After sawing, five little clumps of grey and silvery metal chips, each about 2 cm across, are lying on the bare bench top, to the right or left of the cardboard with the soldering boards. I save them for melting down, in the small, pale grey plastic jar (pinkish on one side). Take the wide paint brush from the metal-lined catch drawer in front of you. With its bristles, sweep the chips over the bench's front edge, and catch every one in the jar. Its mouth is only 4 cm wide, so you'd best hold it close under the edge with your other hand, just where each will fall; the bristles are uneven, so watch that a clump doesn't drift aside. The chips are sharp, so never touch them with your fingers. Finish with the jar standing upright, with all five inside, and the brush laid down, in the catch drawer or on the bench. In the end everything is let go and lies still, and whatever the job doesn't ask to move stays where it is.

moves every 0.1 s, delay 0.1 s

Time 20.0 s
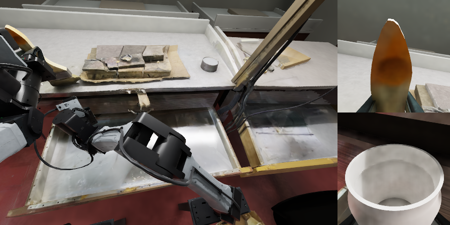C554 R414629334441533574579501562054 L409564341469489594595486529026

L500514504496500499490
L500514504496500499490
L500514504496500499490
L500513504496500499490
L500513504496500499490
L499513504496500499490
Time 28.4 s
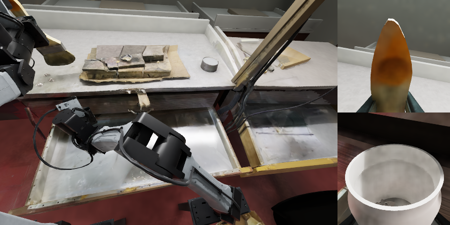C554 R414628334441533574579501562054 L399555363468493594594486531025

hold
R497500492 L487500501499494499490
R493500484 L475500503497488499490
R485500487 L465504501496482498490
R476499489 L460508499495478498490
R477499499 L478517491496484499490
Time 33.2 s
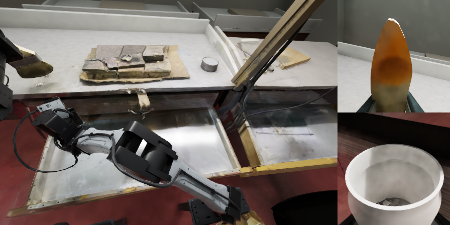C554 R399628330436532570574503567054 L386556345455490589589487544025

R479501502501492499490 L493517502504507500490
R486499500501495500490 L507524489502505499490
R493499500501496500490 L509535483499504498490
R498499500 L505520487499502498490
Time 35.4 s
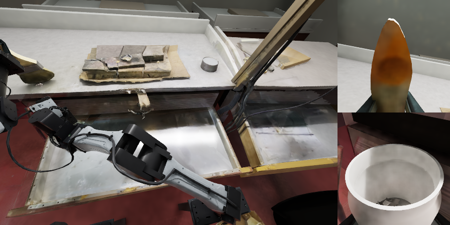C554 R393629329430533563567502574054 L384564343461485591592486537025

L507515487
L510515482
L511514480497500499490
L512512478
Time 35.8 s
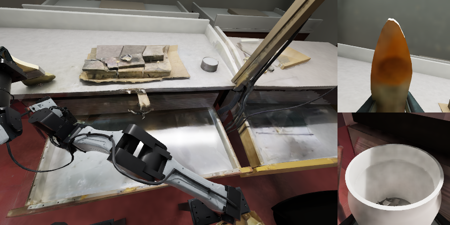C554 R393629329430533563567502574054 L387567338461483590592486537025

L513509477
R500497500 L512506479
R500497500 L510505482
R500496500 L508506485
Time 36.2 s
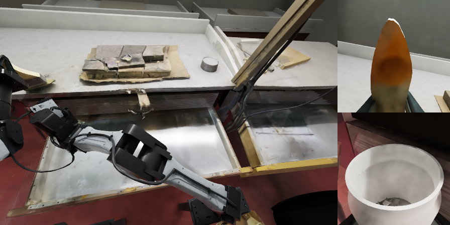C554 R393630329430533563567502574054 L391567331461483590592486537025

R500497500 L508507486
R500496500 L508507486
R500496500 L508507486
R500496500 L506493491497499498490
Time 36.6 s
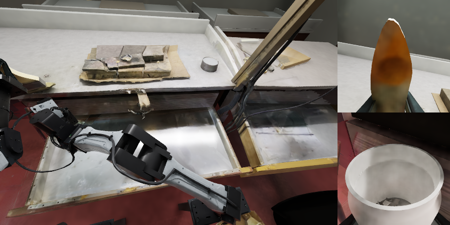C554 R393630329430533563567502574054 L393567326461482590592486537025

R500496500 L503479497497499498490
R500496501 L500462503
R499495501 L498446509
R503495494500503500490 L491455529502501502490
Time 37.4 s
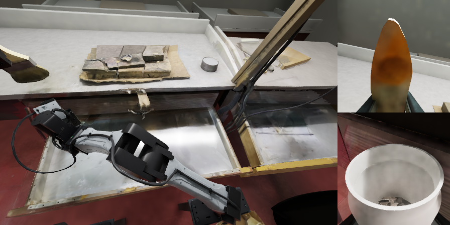C554 R396631329434534567572500570054 L386556340461490592592485537025

R506494511501511501490 L480490569498503501490
R502491511501507502490 L482488567499503501490
R499492506501505503490 L483488566499503502490
R500500504500503501490 L495499539499503502490
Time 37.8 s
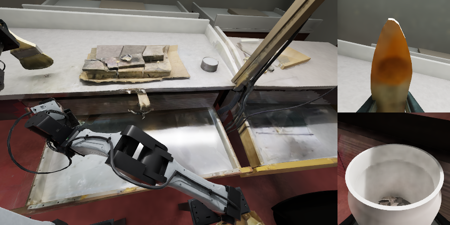C554 R397628330440533572577500564054 L377558362463496593592484536025

R500503503 L506510513500502502490
R500503503 L514515492
R500503503 L518523483
R499503502 L516511486
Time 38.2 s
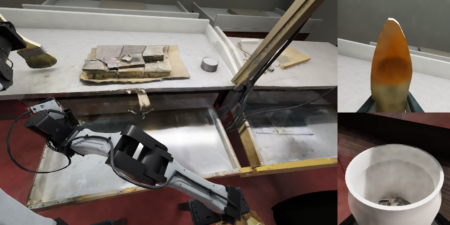C554 R398628330440533573577501563054 L375564367464496593592484535025

R500506502 L513497492
R500510501 L509497498
R501511501 L509497499
R501510500 L509497500
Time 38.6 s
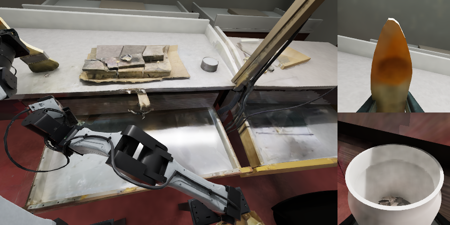C554 R397626330440532574578502562054 L377566364464496593592484535025

R501510500 L508496501
R500508500 L507497501
R500507499 L504497500
R500503499 L501498499
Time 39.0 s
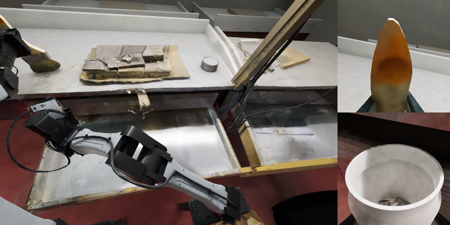C554 R398628331441533574578501562054 L379566364465496594593485534025

L500498499
hold
hold
hold
hold
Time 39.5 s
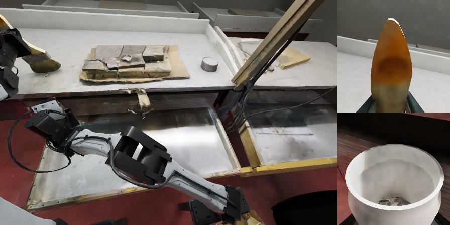C554 R398629331441533574578501562054 L379566364465497594593485534025

hold
hold
hold
hold
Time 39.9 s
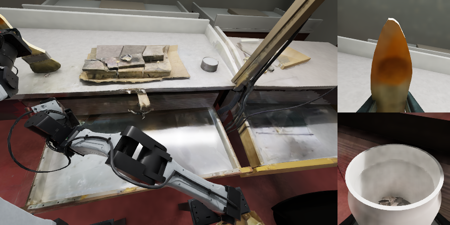C554 R398629331441533574578501562054 L379566364465497594593485534025

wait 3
R500499500 L501505496
L503510493
L505513488
L506516485
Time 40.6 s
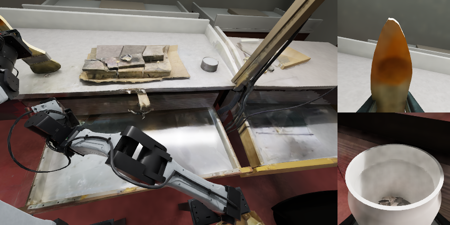C554 R398629331441533574578501562054 L380566362465495594593486534025

L508515480
L508513478
L508511477498499499490
L509511477
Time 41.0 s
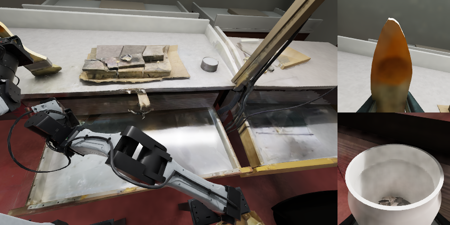C554 R398629331441533574578501562054 L385567355465494594593486534025

L508512477
L507513477
L507513477
L508513477
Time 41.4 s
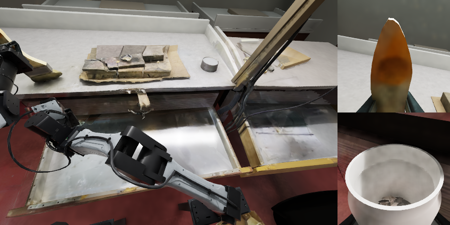C554 R398629331441533574578501562054 L389566346465494594593486534025

L508513477498499499490
L507513477
L505513480498499499490
L504513482498498498490
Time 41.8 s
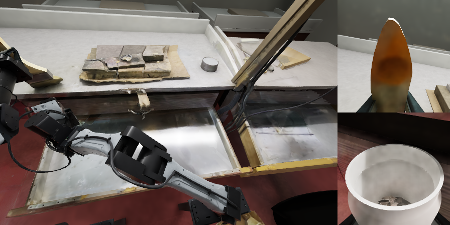C554 R397629330441533574578501562054 L394566337465493594593486534025

L502513484497498498490
L501513485497498498490
L500514487497499498490
L500515487497499498490
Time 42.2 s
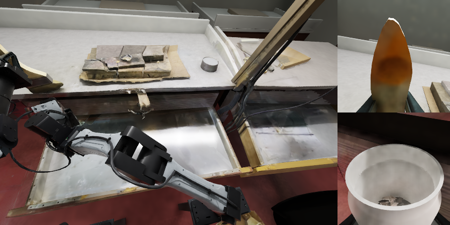C554 R397629330441533574578501562054 L398565331465492593593486533025

L497499493496498498490
L494483499496498497490
L492465504
L491450506
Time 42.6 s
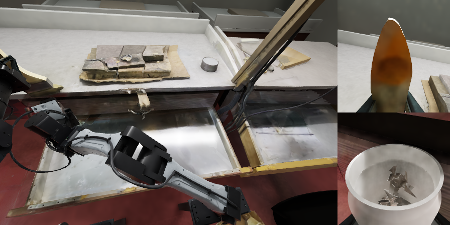C554 R397629330441533574578501562054 L399564328465498594593486534025

L492457504504499502490
L493466502506499503490
L494482501504499502490
L493488502
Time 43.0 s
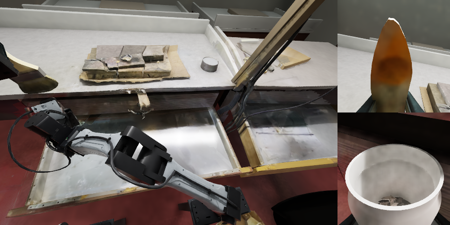C554 R397629330441533574578501562054 L399556329465498594593486534025

L493488502
L492488502
L493489502
L495495503
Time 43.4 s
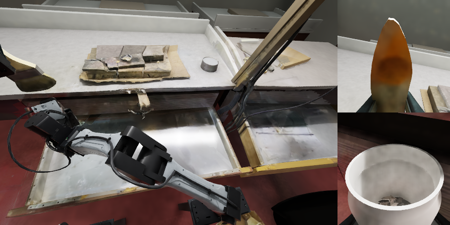C554 R397629330441533574578501562054 L398553329464496593593486535025

L497501504
L498505503
L499503502
hold
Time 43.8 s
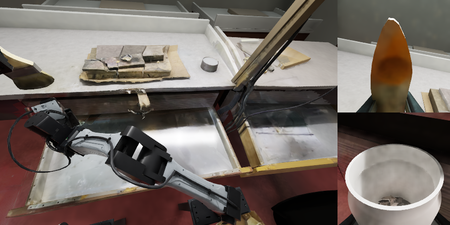C554 R397629330441533574578501562054 L397553330464495593593486535025

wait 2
R506501493
R511503485
R522504483
R530498485502500503490
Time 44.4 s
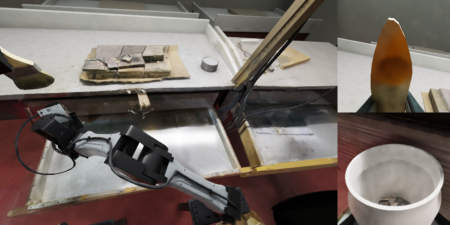C554 R402634329442535573578499562054 L397553330464495593593486535025

R537496485503500504490
R541499486503500503490
R544506486
R545510487502499500490
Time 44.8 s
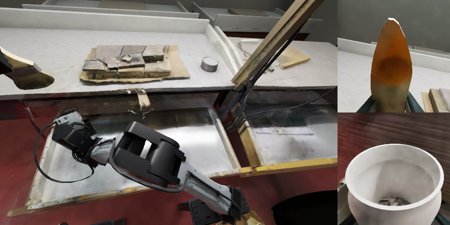C554 R415637325441532574578501562054 L397553330464495593593486535025

R545511487 L502514495493500497490
R544510487503498500490 L504528491487500495490
R544509489503499500490 L507548482478500492490
R545510490 L510556474474500492490
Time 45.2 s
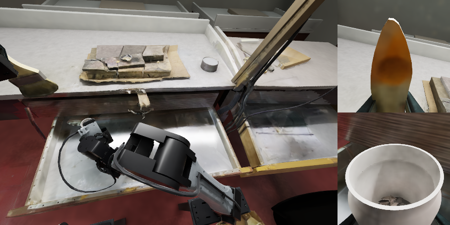C554 R432642319440530574578500563054 L397561329464509593592484537025

R544511490502498499490 L512564469471501491490
R543511490 L513572469469502491490
R533511493 L513579470467502490490
R523511494 L514582470467502490490
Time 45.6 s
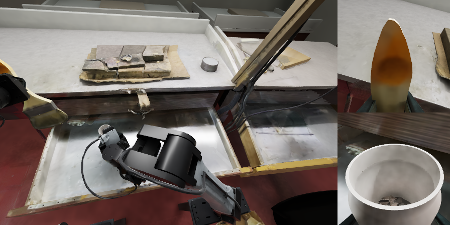C554 R448647316440530574577499563054 L401581320468544584590485542025

R511512497 L512587471466502489490
R505519497501498500490 L512593470464502488490
R503521498 L513595470462502488490
R504524498499499496490 L514593470462502488490
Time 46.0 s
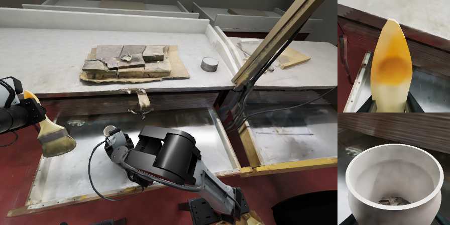C554 R452647315438526574577501564054 L404606312479575562588488545025

R503518499499499496490 L514590471462502489490
R502514499 L514584474463503489490
R502514499 L512572480466503491490
R502514499 L510563484470503492490
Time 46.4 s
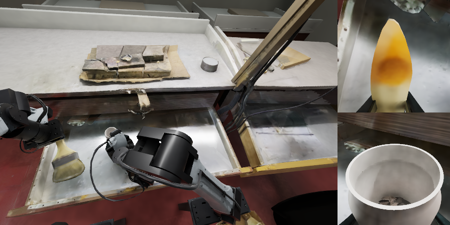C554 R452649315438527574577501564054 L409636303494597525587493549025

R501512499 L508549487479503495490
R500506500 L507539489485502497490
L505531490491502499490
R498498501 L504529493494501500490
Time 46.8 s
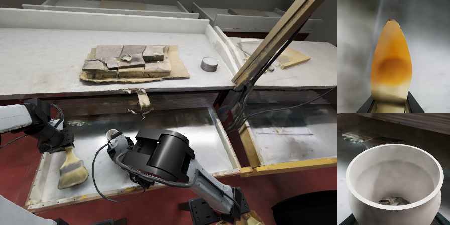C554 R453653315438529573576499565054 L410652300501600503588497548025

R498499501 L505520493495501500490
R498499501 L507513489495501499490
R498499501 L508508489495501499490
R498498500 L507507489496501499490
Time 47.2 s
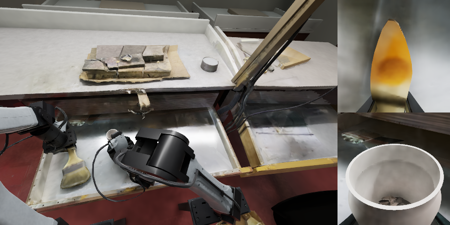C554 R453653315438529573576499565054 L409657301501600503588498548025

R499499500 L507507489496501499490
L508507489496501499490
L508506489496501499490
L507506490496501499490
L504504492497500499490
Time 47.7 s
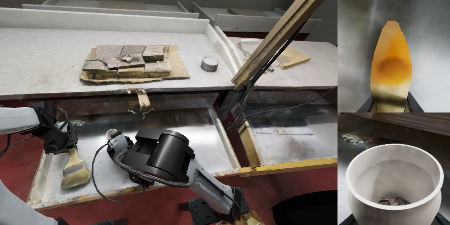C554 R453653315438529573576499565054 L410658300501600501588499547025

L502503494
L501501496
L501501498
hold
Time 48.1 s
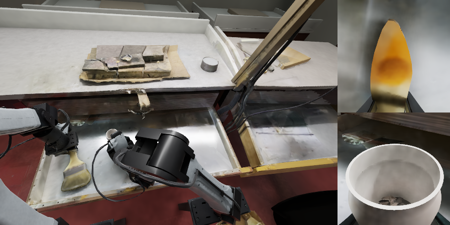C554 R453653315438529573576499565054 L411659299501600500588499547025

hold
R500500500500500500540 L500500500500500500530
R500500500500500500540 L500500500500500500530
R500500500500500500535 L500500500500500500522
R501501500500500500507
